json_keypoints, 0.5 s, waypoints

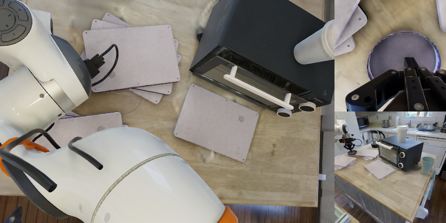R 608 330 34, 2 2 -100, -69 72 0, 2. Camera 454 202 735, 7 -26 -96, -3 -97 26
{"arm": {"points": [605.7, 328.1, 154.4, 615.7, 322.4, 34.4, 600.4, 338.3, 34.5]}}

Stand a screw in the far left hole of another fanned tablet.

{"arm": {"points": [597.9, 308.0, 184.6, 590.3, 323.0, 65.4, 582.7, 341.1, 69.8]}}
